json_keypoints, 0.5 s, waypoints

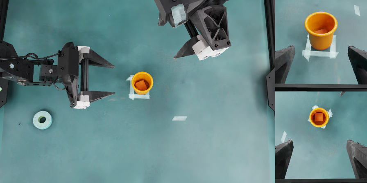R 38 -55 306, -17 43 -89, 92 40 1, 66. L 12 76 100, 4 -91 -41, -100 -4 0, 67. Camera -178 10 779, 23 -1 -97, 1 -100 1
{"right": {"points": [58.7, -106.8, 412.3, -1.7, -72.6, 305.3, 77.5, -38.4, 306.3]}, "left": {"points": [7.5, 185.2, 149.6, -31.1, 74.1, 100.0, 55.5, 78.0, 99.8]}}

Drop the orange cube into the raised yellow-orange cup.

{"done": true}
